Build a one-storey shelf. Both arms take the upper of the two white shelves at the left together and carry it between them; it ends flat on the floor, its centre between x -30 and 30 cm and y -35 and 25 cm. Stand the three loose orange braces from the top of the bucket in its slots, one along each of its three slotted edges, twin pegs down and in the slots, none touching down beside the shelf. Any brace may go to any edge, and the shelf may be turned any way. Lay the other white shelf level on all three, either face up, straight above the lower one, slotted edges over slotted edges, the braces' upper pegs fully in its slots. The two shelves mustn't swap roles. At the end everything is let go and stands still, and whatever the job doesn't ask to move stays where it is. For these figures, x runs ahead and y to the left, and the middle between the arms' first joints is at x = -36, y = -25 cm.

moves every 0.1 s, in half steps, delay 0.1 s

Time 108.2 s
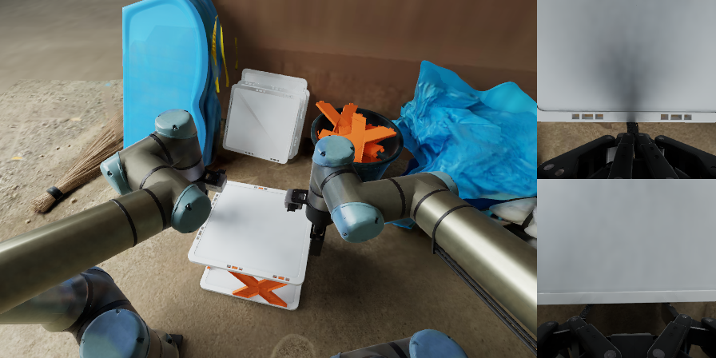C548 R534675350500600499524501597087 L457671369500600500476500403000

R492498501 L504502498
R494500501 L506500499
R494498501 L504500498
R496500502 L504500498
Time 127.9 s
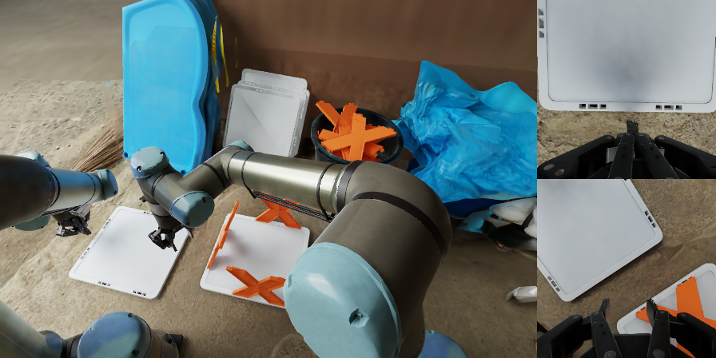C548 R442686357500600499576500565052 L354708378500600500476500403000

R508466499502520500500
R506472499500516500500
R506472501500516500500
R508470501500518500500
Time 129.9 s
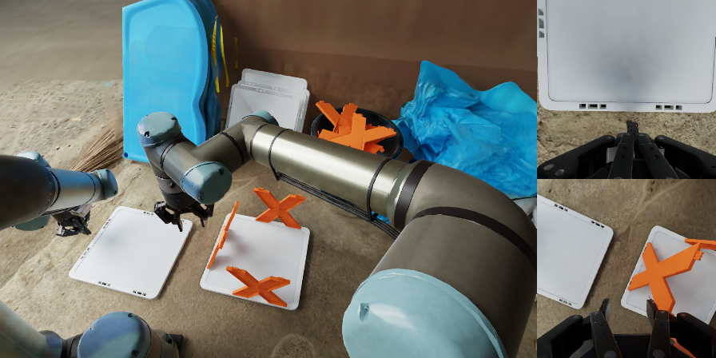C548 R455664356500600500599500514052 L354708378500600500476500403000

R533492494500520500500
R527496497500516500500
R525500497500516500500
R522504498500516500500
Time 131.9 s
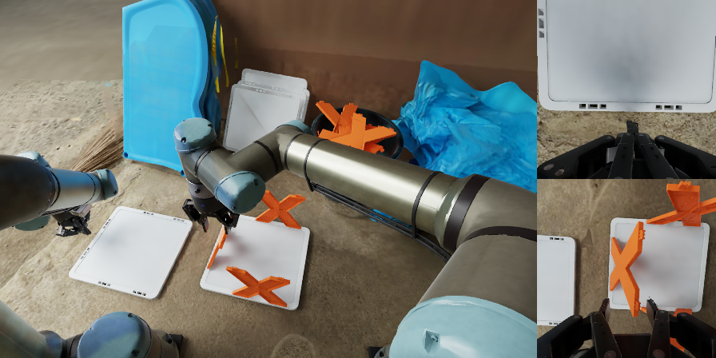C548 R470666354500600500598500482052 L354708378500600500476500403000

R504504498
R504502500502504500500
R504502500
R506502501
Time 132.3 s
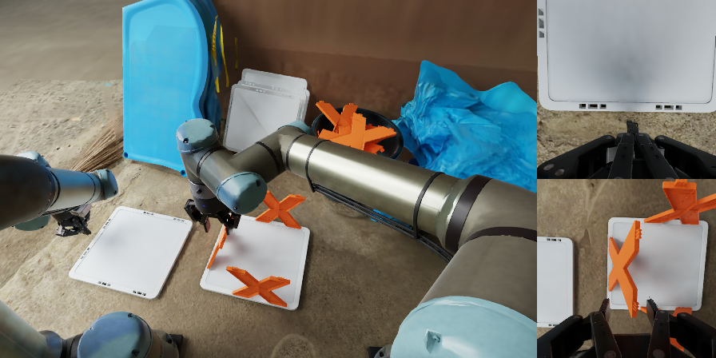C548 R471667354500600500598500479052 L354708378500600500476500403000

R504502498500502500500
R504502498500504500500
R504502498
R506502499500504500500
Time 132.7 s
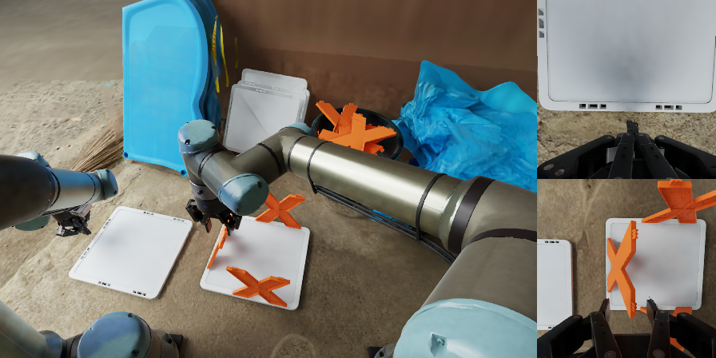C548 R471667354500600500597500478052 L354708378500600500476500403000

R504502500
hold
hold
hold
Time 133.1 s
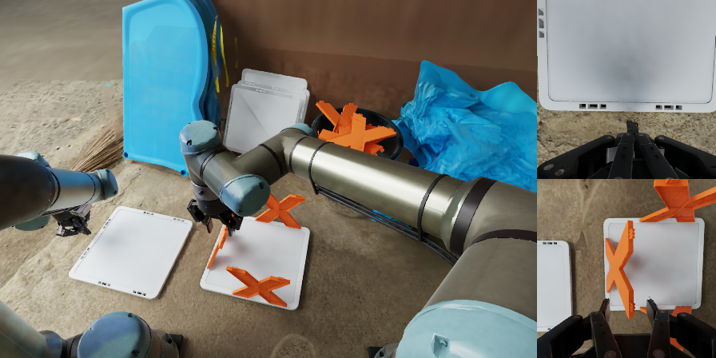C548 R472667354500600500597500477052 L354708378500600500476500403000

hold
R500512502
R498524502
R498530502
R498532500500500500491
R500532498500500500491
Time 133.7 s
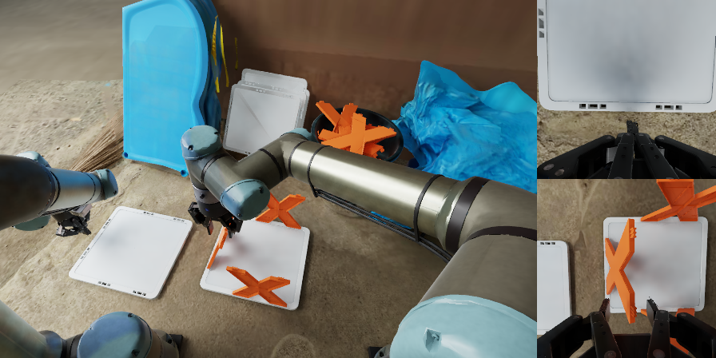C548 R472671354500600500597500476052 L354708378500600500476500403000

R500536498500500500491
R500534500
R498534500498500500484
R498534500498500500484
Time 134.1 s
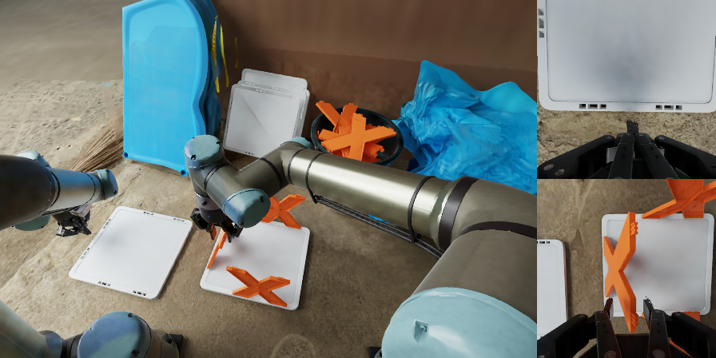C548 R472677354500600500597500476043 L354708378500600500476500403000

R492520501498500500485
R486506502
R479494504
R477496504
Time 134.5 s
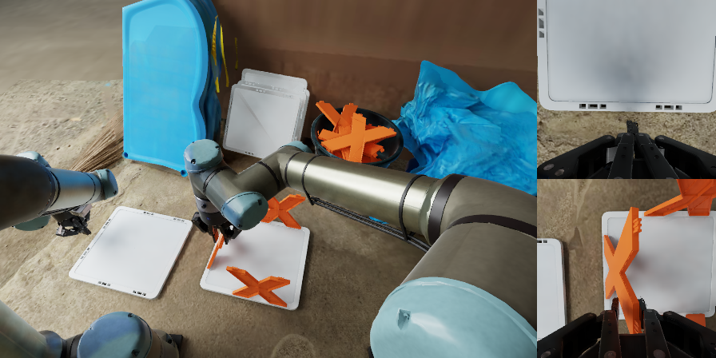C548 R470679355500600500597500476028 L354708378500600500476500403000

R477496504
R475496503
R484498502
R484498502500500500491
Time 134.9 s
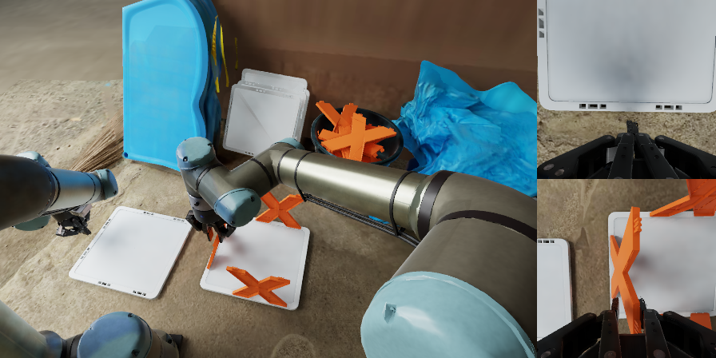C548 R466678355500600500597500476028 L354708378500600500476500403000

R486498502500500500491
R484498502500500500492
R486500500
R486500500
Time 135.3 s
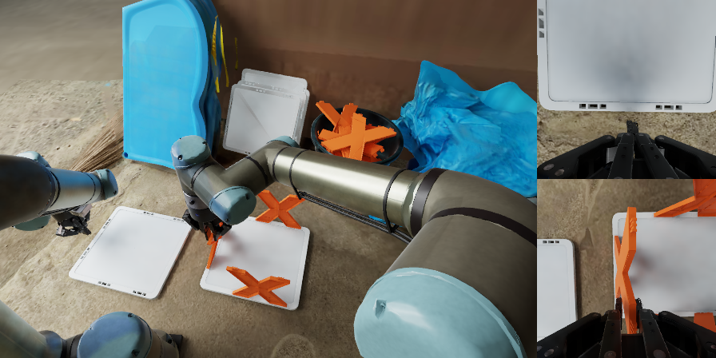C548 R464678356500600500597500476019 L354708378500600500476500403000

R486498502
R490500501
R490500501
R490500501
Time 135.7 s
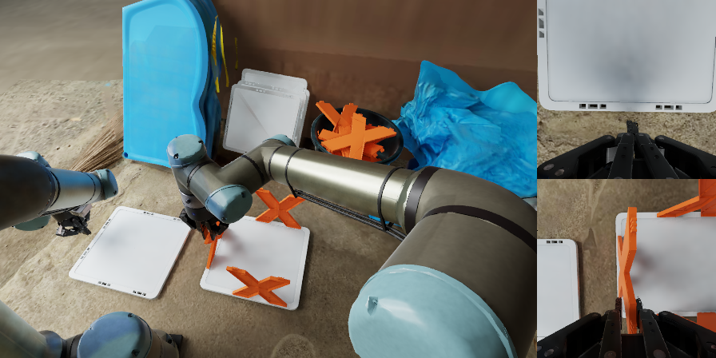C548 R462678356500600500597500476019 L354708378500600500476500403000

R488500503
R490500501
R490500499
R492500499
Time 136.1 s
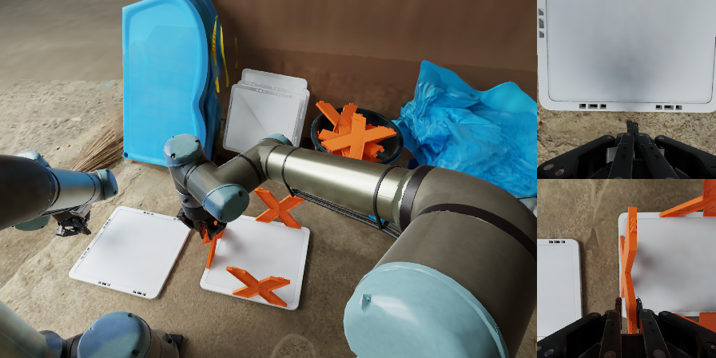C548 R461678357500600500597500476019 L354708378500600500476500403000

R492502499
R492502501
R492500501
R492500499
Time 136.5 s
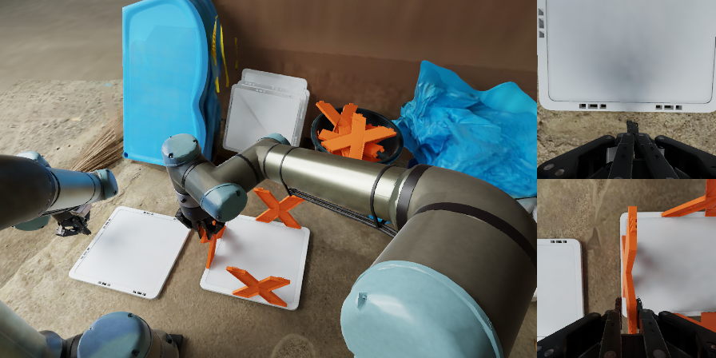C548 R460678357500600500597500476019 L354708378500600500476500403000

R492500499
R492502499
R494500501
R494502499
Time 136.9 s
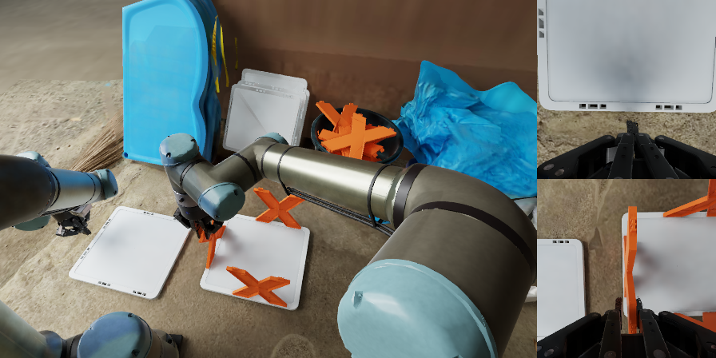C548 R459678357500600500597500476019 L354708378500600500476500403000

R492500499
R492502499
R492500501
R496500500
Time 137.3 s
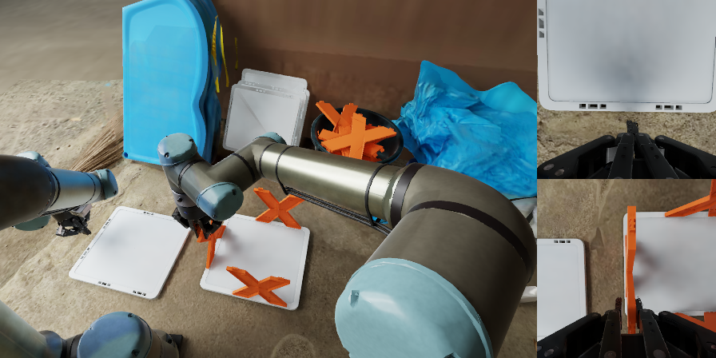C548 R458678358500600500597500476019 L354708378500600500476500403000

hold
hold
hold
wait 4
R500502500500500500516
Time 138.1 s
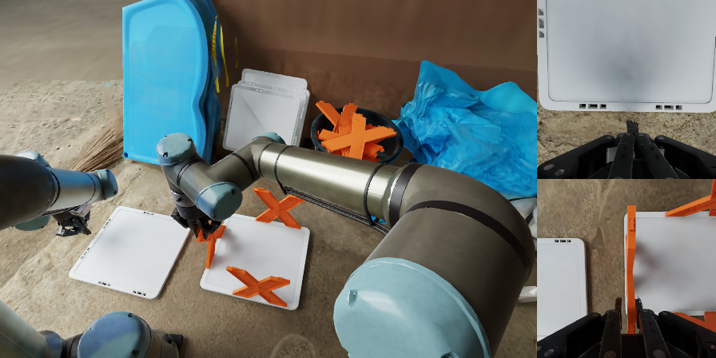C548 R457678357500600500597500476019 L354708378500600500476500403000

R500502500500500500516
R500502500500500500515
hold
hold
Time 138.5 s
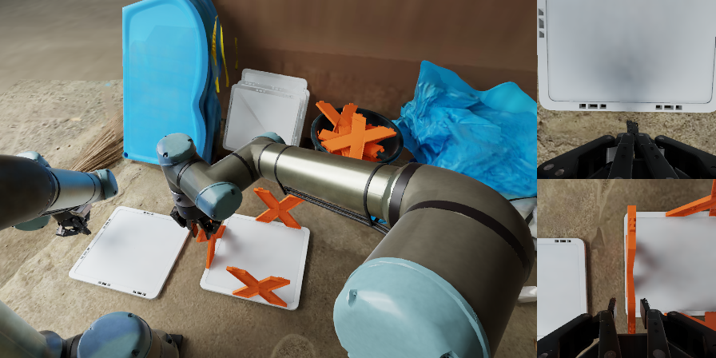C548 R457678357500600500597500476035 L354708378500600500476500403000

hold
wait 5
R500488500500500500540
R500476500500500500540
R498448504500500500540
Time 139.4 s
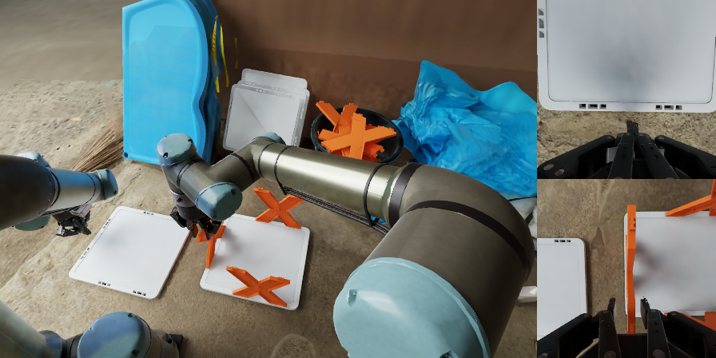C548 R458677357500600499597500476049 L354708378500600500476500403000

R493428507502500500538
R481418524502484500525
R472422537502466500512
R460432552500454502500
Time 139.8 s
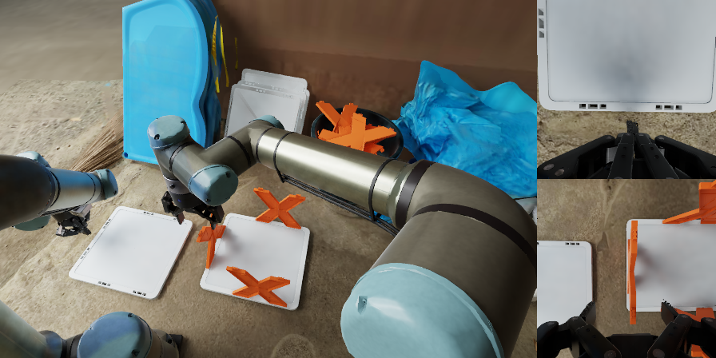C548 R454664360500600500599500485087 L354708378500600500476500403000

R455442557500454500500
R453446561500454500500
R451446561500454500500
R469466539500470500500
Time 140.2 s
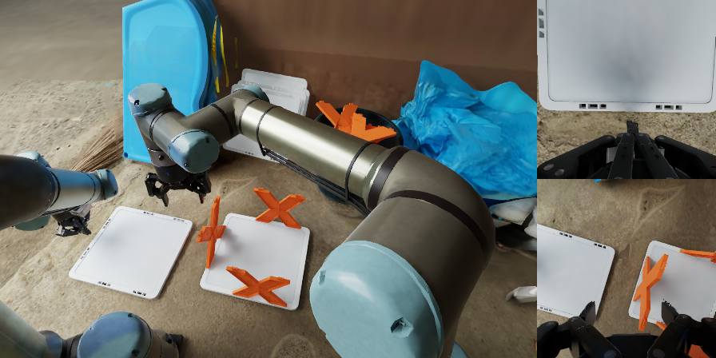C548 R446654371500600500599500514087 L354708378500600500476500403000

R488486519500488500500
hold
hold
R502496502
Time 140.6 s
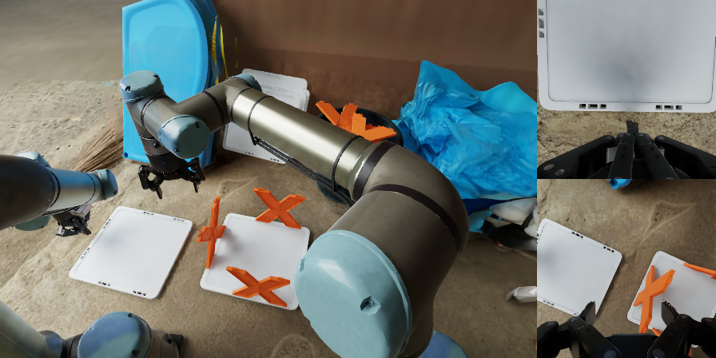C548 R445653373500600500598500519087 L354708378500600500476500403000

R502496502
R502496502
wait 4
R498504500500496500500
R492520497500488500500
R484544496500476500500
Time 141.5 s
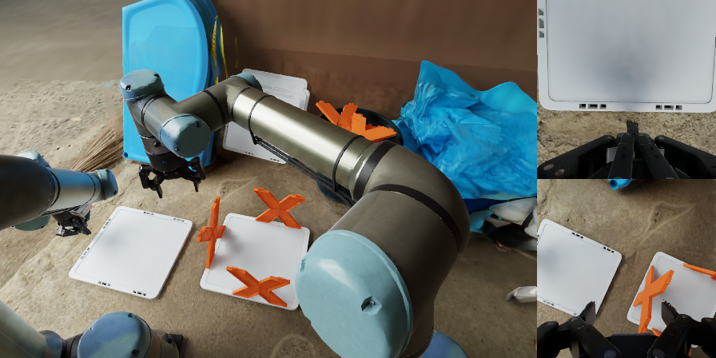C548 R445652373500600500598500521087 L354708378500600500476500403000

R479574492498464500500
R473596489498454500500
R472610483500446500500
R470622477500440500500
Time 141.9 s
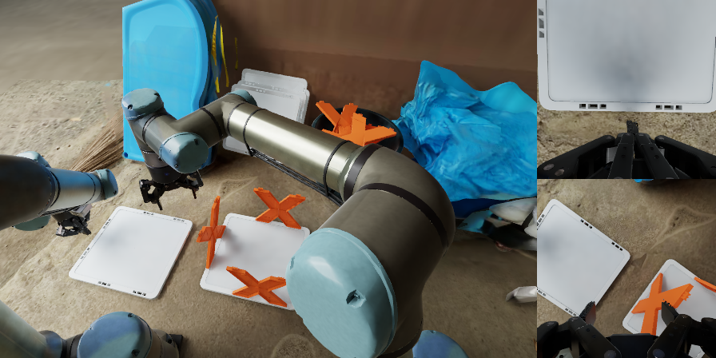C548 R440667372499600500589501546087 L354708378500600500476500403000

R475626471500436498500
R478630467500434498500
R482628464500432500500
R486624462500436500500
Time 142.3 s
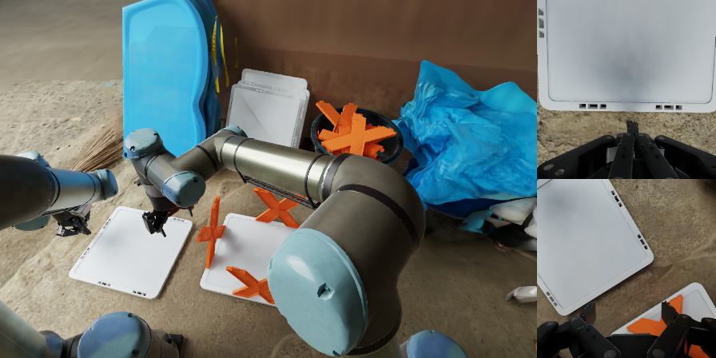C548 R436689367500600501564500577087 L354708378500600500476500403000

R490614461498440500500
R494602461498448498500
R500584466498454500500
R501564472500466500500
